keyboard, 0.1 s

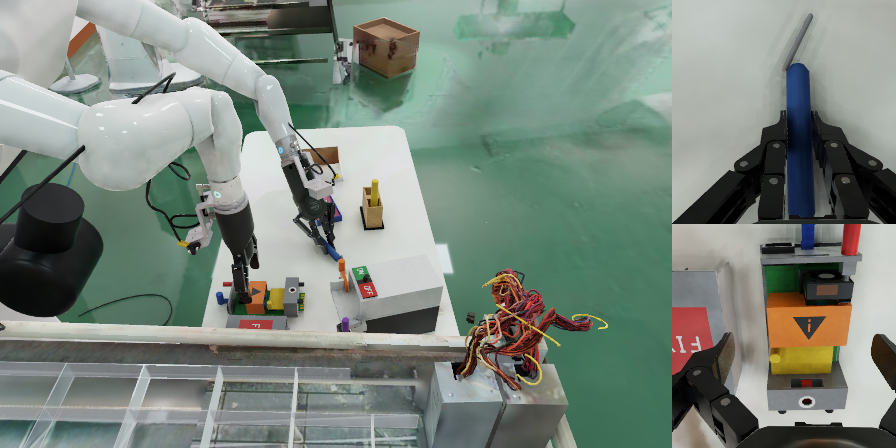R -194 807 752, 6 100 1, 3 -1 100, 98. L -27 862 932, 36 76 -54, -83 0 -55, 18. Camera 876, -1 64 77, 100 1 0

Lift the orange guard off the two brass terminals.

R> s2 L> z22
